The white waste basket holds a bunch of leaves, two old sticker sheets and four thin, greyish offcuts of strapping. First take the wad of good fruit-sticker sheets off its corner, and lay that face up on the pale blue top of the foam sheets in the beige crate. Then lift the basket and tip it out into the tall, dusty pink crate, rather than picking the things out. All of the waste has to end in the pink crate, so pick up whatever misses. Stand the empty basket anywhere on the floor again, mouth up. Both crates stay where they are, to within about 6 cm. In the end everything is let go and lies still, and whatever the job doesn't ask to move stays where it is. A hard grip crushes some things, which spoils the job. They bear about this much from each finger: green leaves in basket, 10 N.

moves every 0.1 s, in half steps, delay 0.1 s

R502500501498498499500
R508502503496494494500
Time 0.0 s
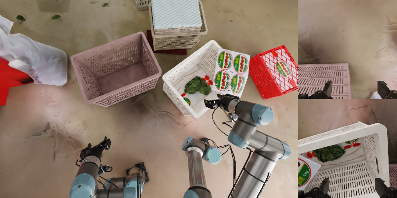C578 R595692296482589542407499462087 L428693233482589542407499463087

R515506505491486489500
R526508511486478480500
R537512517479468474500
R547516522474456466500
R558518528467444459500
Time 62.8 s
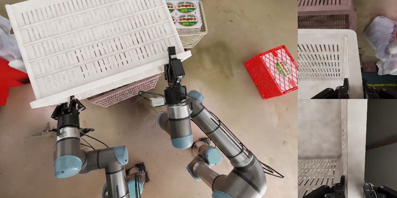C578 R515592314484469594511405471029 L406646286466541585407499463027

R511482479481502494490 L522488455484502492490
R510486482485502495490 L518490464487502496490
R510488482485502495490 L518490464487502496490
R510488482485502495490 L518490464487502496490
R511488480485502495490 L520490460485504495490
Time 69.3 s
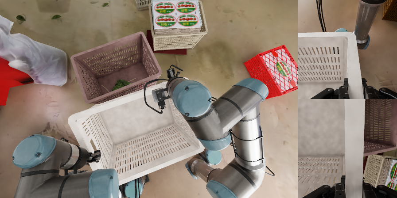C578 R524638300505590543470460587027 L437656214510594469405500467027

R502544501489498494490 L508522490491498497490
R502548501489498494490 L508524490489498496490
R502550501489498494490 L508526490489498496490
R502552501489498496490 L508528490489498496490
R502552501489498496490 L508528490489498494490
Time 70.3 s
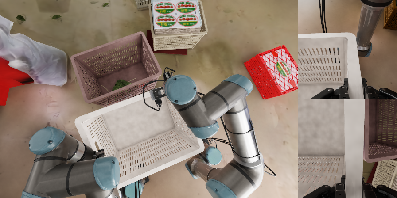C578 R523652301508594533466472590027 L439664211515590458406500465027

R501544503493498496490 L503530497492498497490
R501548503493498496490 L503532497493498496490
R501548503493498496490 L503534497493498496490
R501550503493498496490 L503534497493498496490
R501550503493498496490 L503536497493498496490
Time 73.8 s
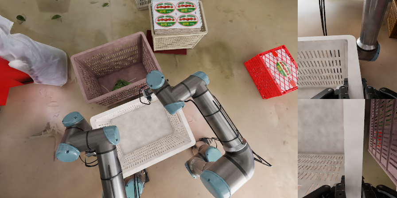C578 R520699306519598509461499592027 L439699212527574439407503462027

R499542502493500496490 L499534504495500496490
R499546502493500496490 L497538503495498496490
R499550504493500496490 L499540504495498496490
R499552504493500496490 L499542504493498496490
R501552504494500494490 L498542506493498496490
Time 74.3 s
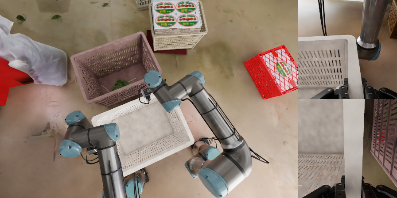C578 R519705307521598506461502592027 L438704213529572437408503462027

R501552504494500494490 L498542506493500496490
R501550503494500494490 L498540506493500496490
R501542503495500496490 L499534504
R502540501 L499532504
R502538501 L499532502
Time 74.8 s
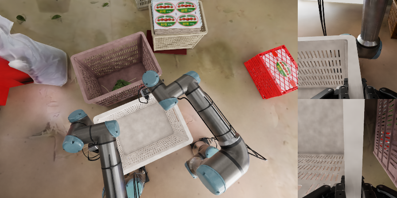C578 R518712308523597504461506592027 L438709213530570435408504461027

R502536501 L499530502
R502536501 L499530502
R502534501497500497490 L499528502
R502530501 L499526502
R503528499 L499524502498500499490
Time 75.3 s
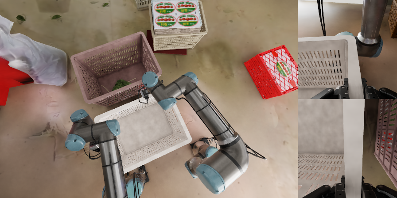C578 R518717308523597503461506592027 L438714214530569434408504461027

R503526499 L500522500
R503524499 L500520500
R503522499 L500520500
R503520499 L500518500
R503518499 L500516500498498499490
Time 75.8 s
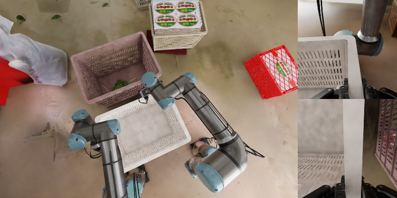C578 R518720308524597502461507592027 L438717214530569434408504461027

R503516499 L500514500
R503516497 L500512500
R505514497 L500512500
R505514497 L500512500
R505512497 L500510500
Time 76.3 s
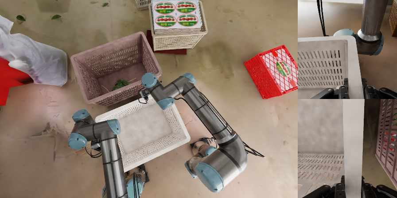C578 R517722309524597502461507592027 L438718214531568434408504461027

R505512497 L500510500
R505512497497498497490 L500510500
R505512497 L500510500
R503512499 L500510500
R503512497 L500510500499500497490
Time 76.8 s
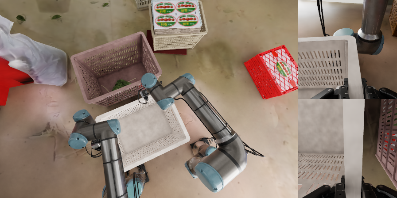C578 R517724309524597502461508592027 L438720214531568434408504461027

R504512499 L500510500
R505510497 L500510500
R505510497 L500508500
R505508497 L500506500
R505506497 L500504500
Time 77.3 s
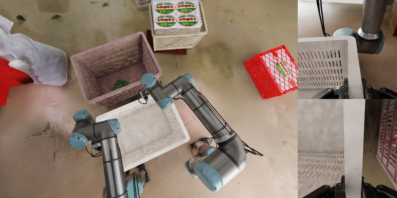C578 R517725309524597502460508591027 L437721214531568434408504461027

R505506497
R505504497
R505504497
R503502499
hold
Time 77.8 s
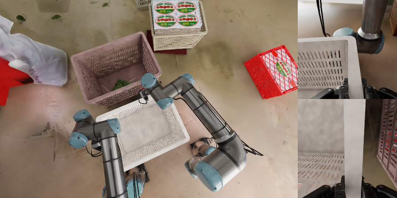C578 R517725308524597502460509591027 L437721214532568434408504461027

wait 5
R496508507498502499490 L496508505496500499490
R490518511496502499490 L490518509495500496490
R489524513495502496490 L489522513495500496490
R490522511497500497528 L490518511495500496528
R493516508497500497528 L493512508497500497528
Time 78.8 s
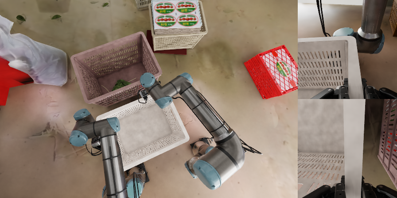C578 R517727309526597500461511591027 L437723215533566432408505460027

R496510505498500499528 L496506505498500499528
R499504502500500500528 L497504503500500500528
R500502500500500500522 L499502502500500500528
R500502500500500500505 L499502502500500500513
hold
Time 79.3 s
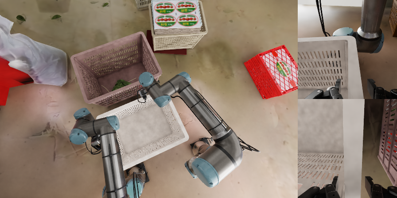C578 R516729310527596499461512591055 L436724215533565432408505460055

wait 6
R500488500 L500486500
R500476500 L500474500
R500464500 L500464500
R500454500 L500456500
R500450500 L500452500
R500448500 L501450498
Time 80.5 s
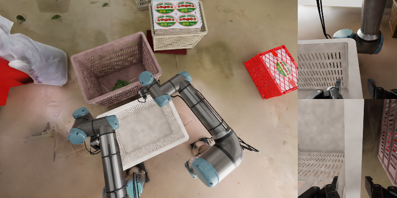C578 R516726310527596499461512591055 L436721216533565432408505460055

R500446500 L501450498
R500456500 L501460498
R500454500 L501460498
R500454500 L501458498
R500450500 L501454498
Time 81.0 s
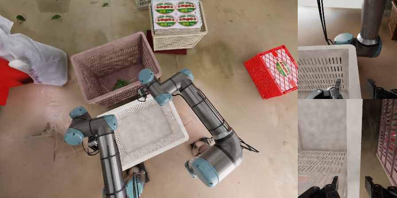C578 R516719310527596499461512591055 L436714216533565432408505460055

R500448500 L501452498
R500448500 L501450498
R500448500 L501450498
R500448500 L501448498
R500460500 L501460498
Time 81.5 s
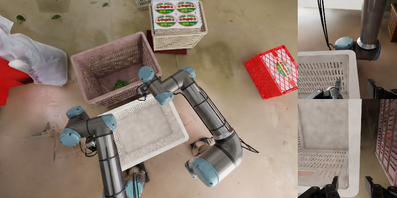C578 R516712310527596499461512591055 L436707216533565432408505460055

R500470500 L501472498
R500482500 L501484498
R500490500 L500490500
R500494500 L500496500
hold
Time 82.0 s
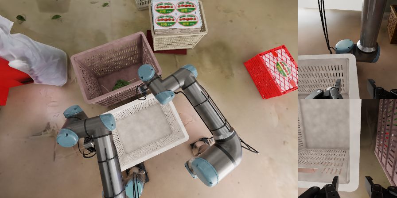C578 R516708310527596499461512591055 L436703216533565432408505460055

hold
hold
hold
hold
hold
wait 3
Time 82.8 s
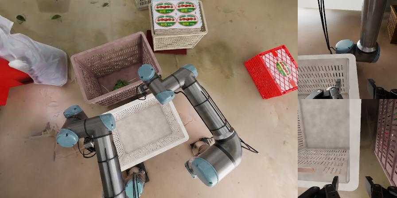C578 R516707310527596499461512591055 L436703216533565432408505460055

hold
hold
hold
hold
hold
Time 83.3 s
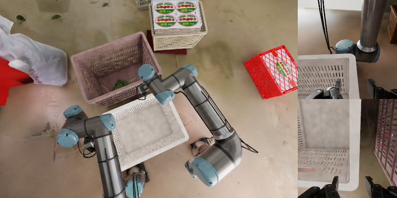C578 R516707310527596499461512591055 L436703216533565432408505460055

hold
hold
hold
hold
hold
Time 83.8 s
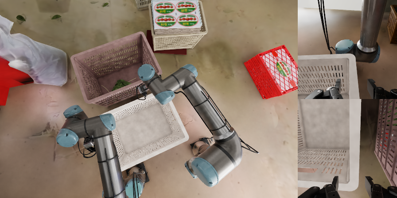C578 R516707310527596499461512591055 L436703216533565432408505460055

done
